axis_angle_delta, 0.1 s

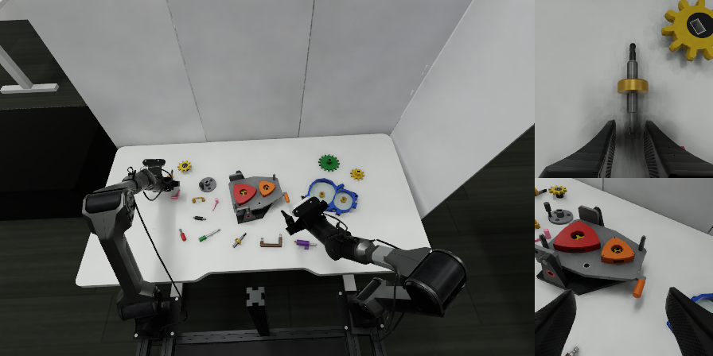R 276 -118 160, 77 46 -44, 56 -82 11, 72. L 464 360 20, 47 -1 -88, -1 -100 1, 22. Camera -154 -43 970, 56 1 -83, -2 -100 -2

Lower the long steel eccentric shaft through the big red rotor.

right position: 0.0 0.0 0.0; rotation: -0.68 -0.25 0.69 0.1; gripper: 7.2
left position: 0.8 -0.2 -0.3; rotation: 0.49 -0.83 -0.25 1.3; gripper: 2.2
